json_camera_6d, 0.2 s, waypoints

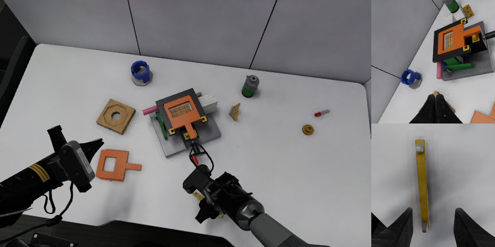R 80 216 784, 1 36 93, 69 -68 25, 38. L -197 45 625, 51 -40 76, 35 90 24, 0. Camera 870, 0 -38 -92
{"right": {"position": [0.080, 0.216, 0.784], "rotation": [-0.722, -0.643, 0.254, 0.692, -0.678, 0.249], "gripper": 0.038}, "left": {"position": [-0.197, 0.045, 0.625], "rotation": [0.787, -0.145, -0.600, 0.353, 0.903, 0.244], "gripper": 0.000}}

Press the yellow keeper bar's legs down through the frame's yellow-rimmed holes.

{"right": {"position": [0.083, 0.229, 0.783], "rotation": [-0.741, -0.625, 0.245, 0.671, -0.696, 0.256], "gripper": 0.038}, "left": {"position": [-0.197, 0.045, 0.625], "rotation": [0.787, -0.146, -0.599, 0.353, 0.904, 0.243], "gripper": 0.000}}
